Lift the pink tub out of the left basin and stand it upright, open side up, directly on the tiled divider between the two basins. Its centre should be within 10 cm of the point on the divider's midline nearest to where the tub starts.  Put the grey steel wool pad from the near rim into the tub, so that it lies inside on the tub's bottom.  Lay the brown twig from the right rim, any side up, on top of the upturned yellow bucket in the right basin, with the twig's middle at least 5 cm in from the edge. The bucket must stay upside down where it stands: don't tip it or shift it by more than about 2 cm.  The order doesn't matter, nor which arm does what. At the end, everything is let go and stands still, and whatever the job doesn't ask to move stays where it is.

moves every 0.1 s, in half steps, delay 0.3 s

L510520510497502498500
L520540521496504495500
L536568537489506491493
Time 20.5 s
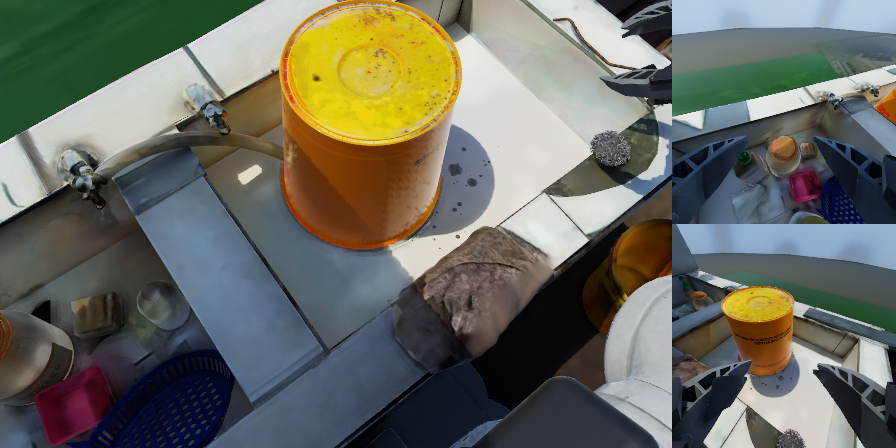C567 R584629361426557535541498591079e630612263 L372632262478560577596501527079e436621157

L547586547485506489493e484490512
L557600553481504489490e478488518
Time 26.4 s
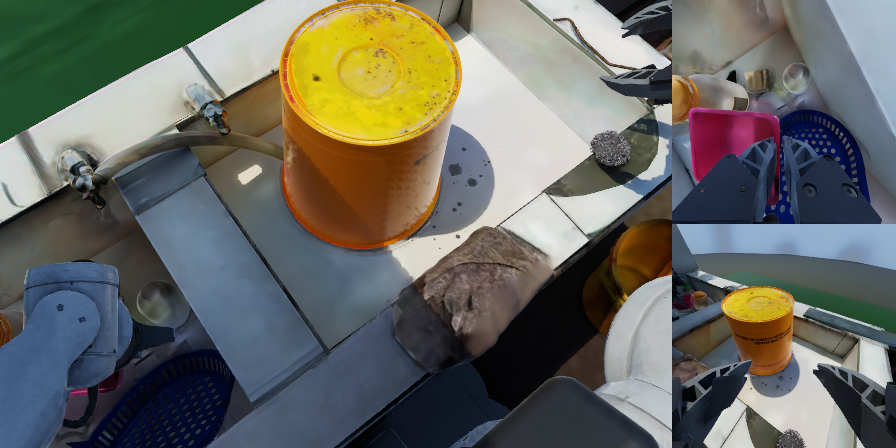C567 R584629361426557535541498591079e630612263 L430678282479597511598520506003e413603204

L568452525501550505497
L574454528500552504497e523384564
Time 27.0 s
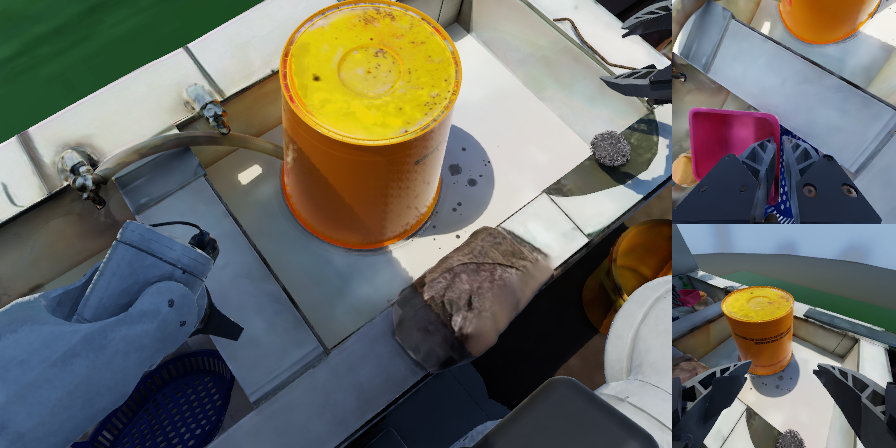C567 R584629361426557535541498591079e630612263 L456664291489597521587520454003e415575221

L540552507497534501497e517502542
L527550506499524502497
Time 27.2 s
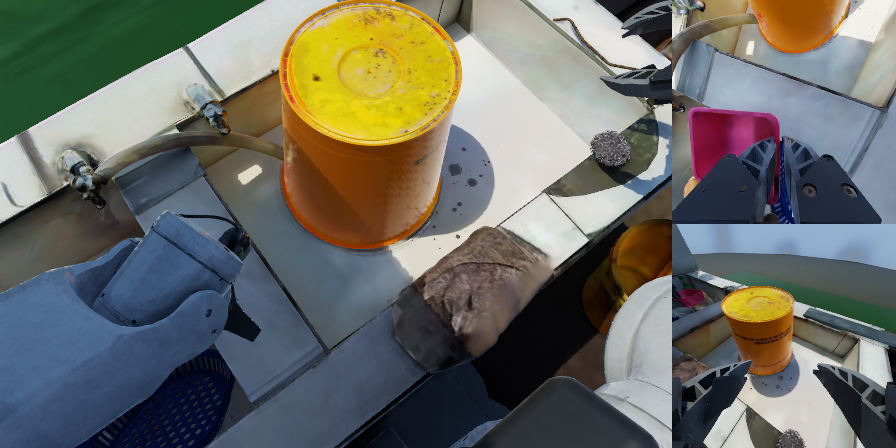C567 R584629361426557535541498591079e630612263 L461664293491597523580521444003e417571225

L515544502499512502497
L507538500e516494528
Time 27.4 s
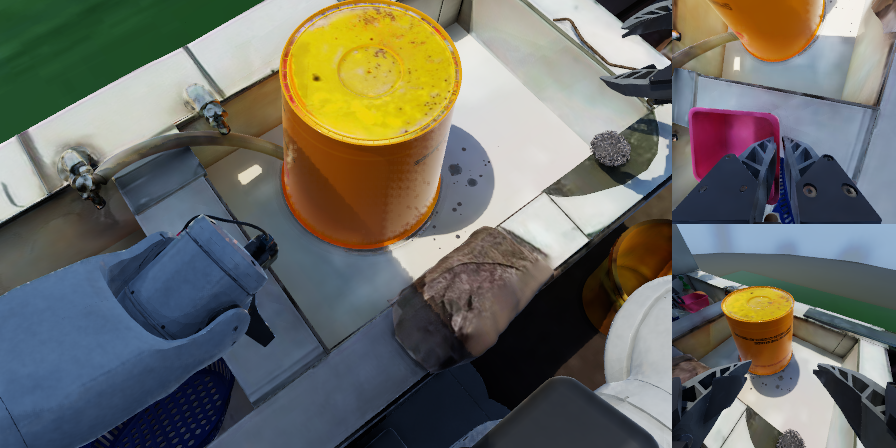C567 R584629361426557535541498591079e630612263 L467669295494597525568522430003e419571230

L503522499e514486520
L495506501
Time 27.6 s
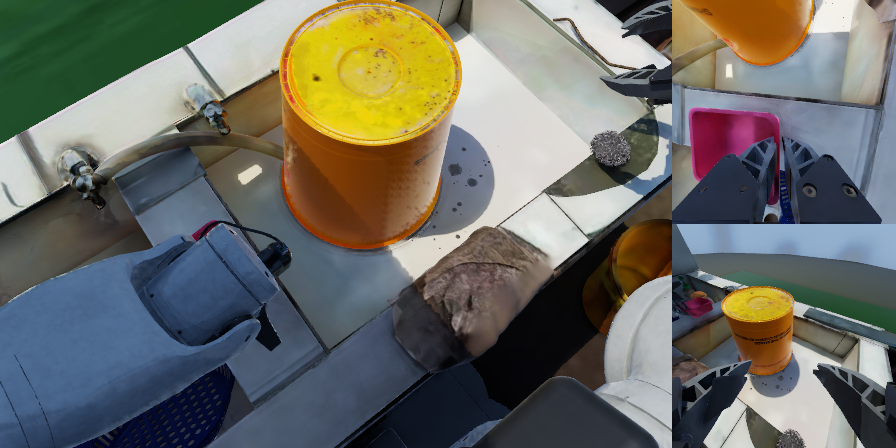C567 R584629361426557535541498591079e630612263 L468672296495597525565522427003e420572232

hold
hold
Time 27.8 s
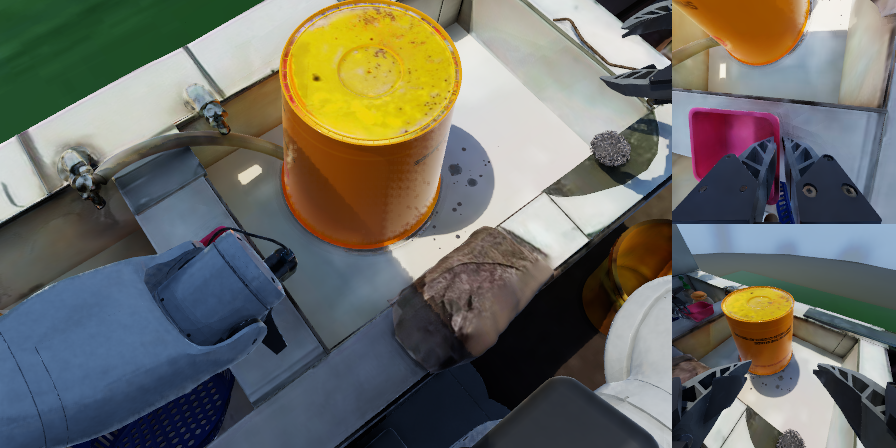C567 R584629361426557535541498591079e630612263 L469676295495597524564521427003e422571235

hold
hold
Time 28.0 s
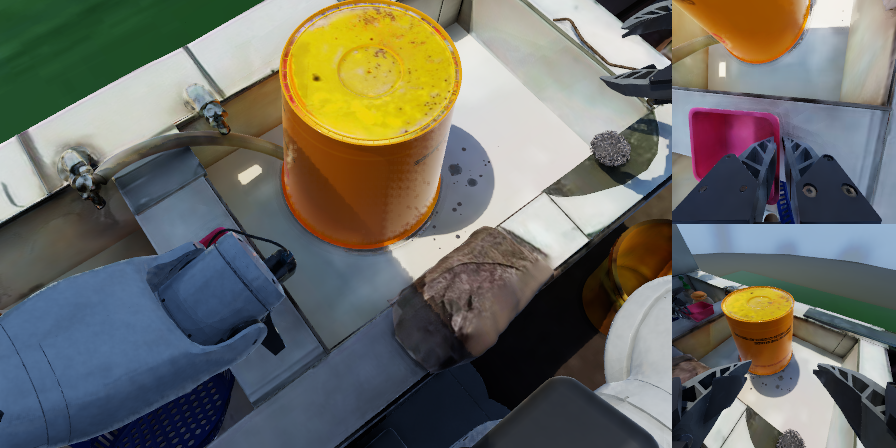C567 R584629361426557535541498591079e630612263 L469676295495597524564521427003e422571235

L499500502500500500529
L500500500500500500529
L500500500500500500521
hold
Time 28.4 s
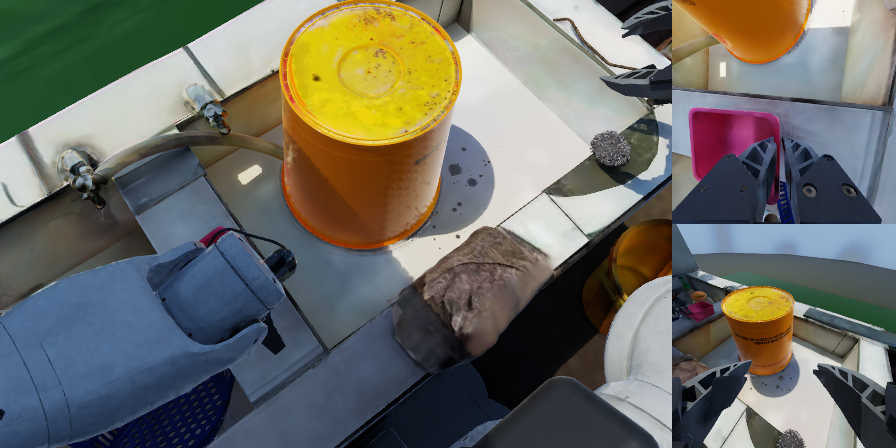C567 R584629361426557535541498591079e630612263 L469676295495597524564522427010e422571235

hold
hold
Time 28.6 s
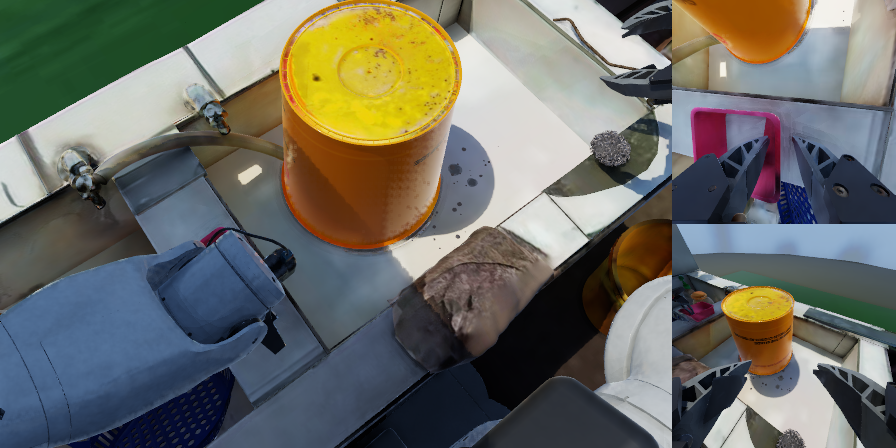C567 R584629361426557535541498591079e630612263 L469676295495597524565522427030e422571235

hold
L501476494
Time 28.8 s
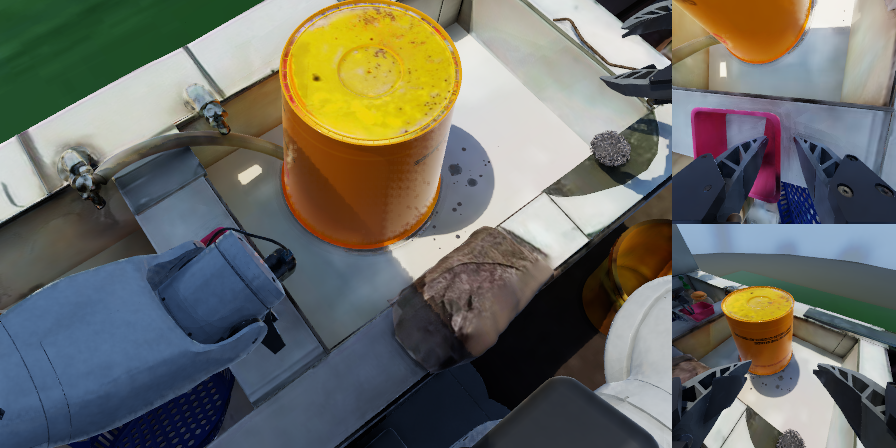C567 R584629361426557535541498591079e630612263 L469676295495597524565522427031e422570235

L502454488497498501500
L498422480496496502500e509432473
L490402473497496505500e512414459
L446418462498496508500
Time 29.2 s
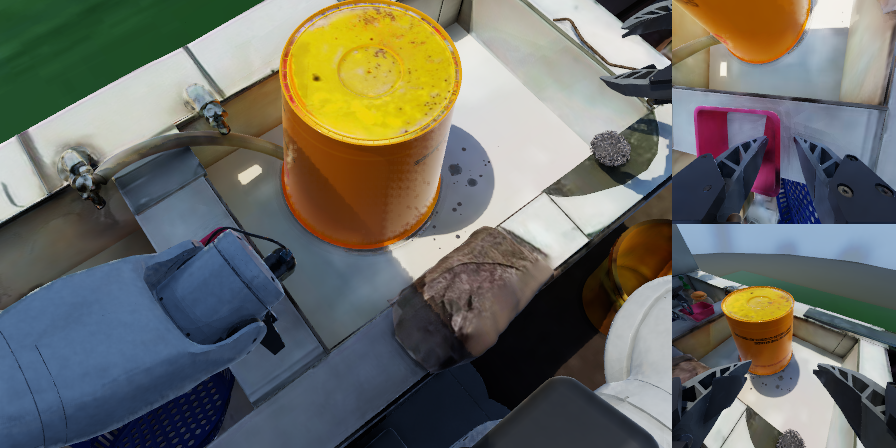C567 R584629361426557535541498591079e630612263 L469673294495597523565521427031e422569234

L415444451497494505500
L391476445495492504500
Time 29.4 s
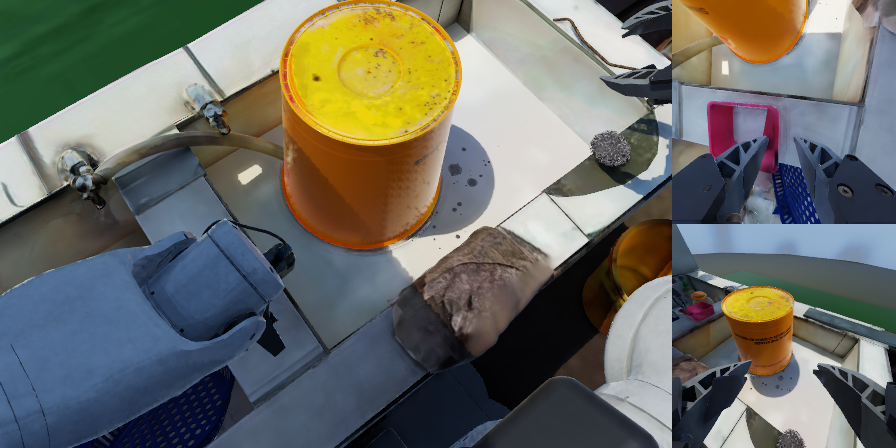C567 R584629361426557535541498591079e630612263 L469663291493598521567520428031e423561229

L386494446495492504500e489478406
L383504442493490505500e502472416
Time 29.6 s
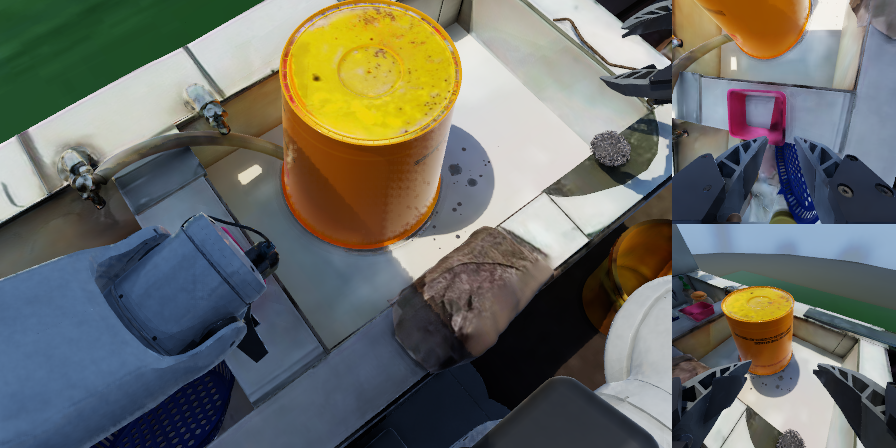C567 R584629361426557535541498591079e630612263 L463658288492598520567521428031e422557223

L381502446494492506500
L385502451495492504500
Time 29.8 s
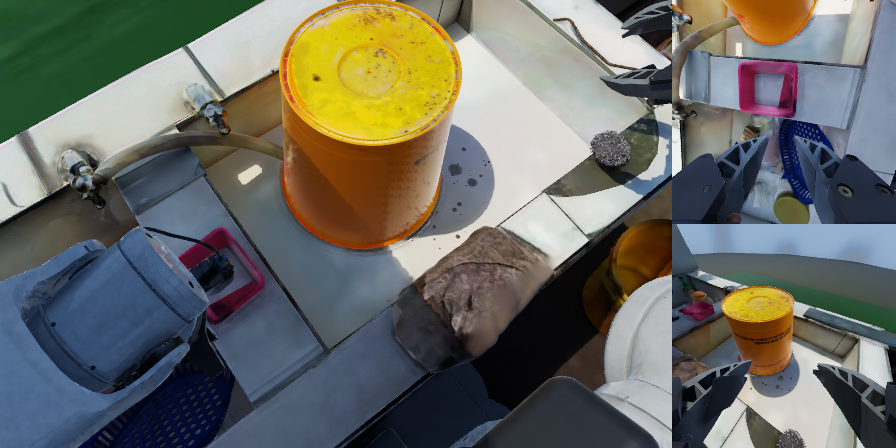C567 R584629361426557535541498591079e630612263 L449656281490598518568520430031e419555210

L393502453495492504500
L417500464496492502500
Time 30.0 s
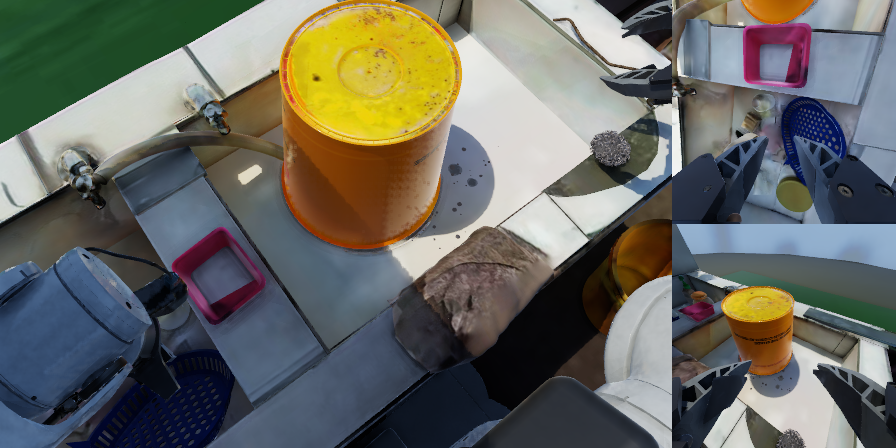C567 R584629361426557535541498591079e630612263 L437656276487598516569520430031e420553202

L440500472497494501500e515478481
L468500487e512480495
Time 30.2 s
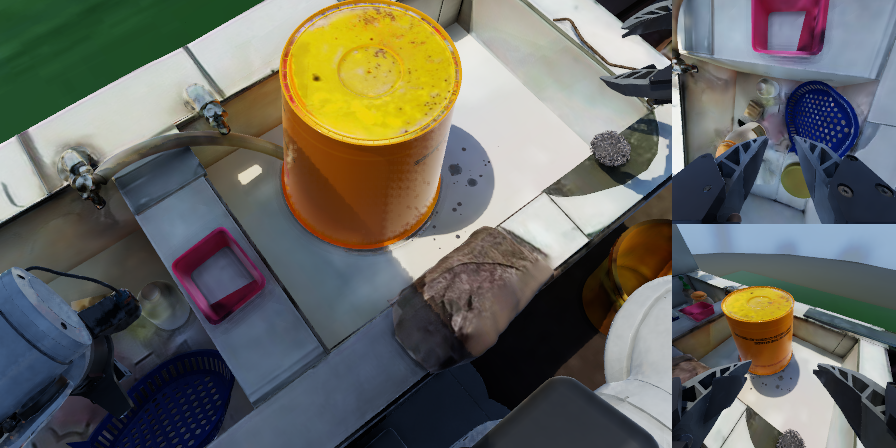C567 R584629361426557535541498591079e630612263 L429656273486598515570520431031e420552198

L486500492
hold
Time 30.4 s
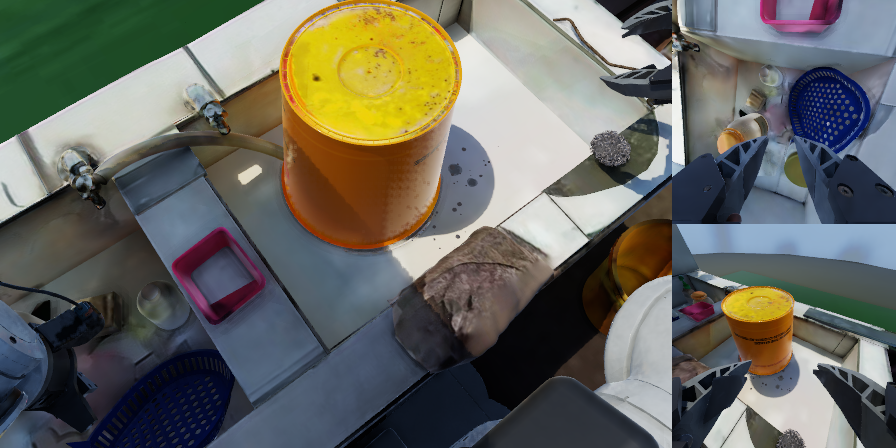C567 R584629361426557535541498591079e630612263 L421656269486598513571520433031e421550194

hold
hold
